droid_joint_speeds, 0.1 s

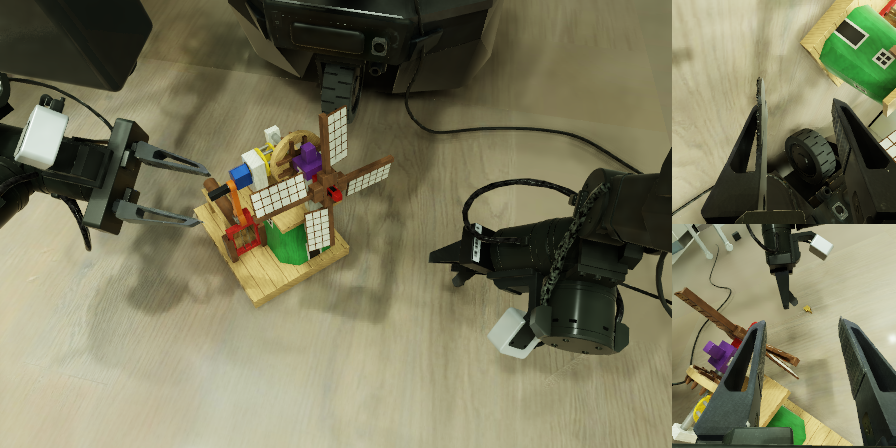R joints 28 89 -45 -38 57 -55, 272 -43 281, -4 100 -8, 92 0 -40, 44. L joints -1 94 -36 -27 -39 -6, 190 223 133, -18 -63 -75, 24 -77 59, 37. Camera 516 163 642, -56 -14 -82, -25 97 0

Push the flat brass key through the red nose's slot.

[0.00, 0.00, 0.00, 0.00, 0.00, 0.00, 0.55, 0.02, -0.02, -0.08, 0.20, 0.19, -0.56, 0.62]
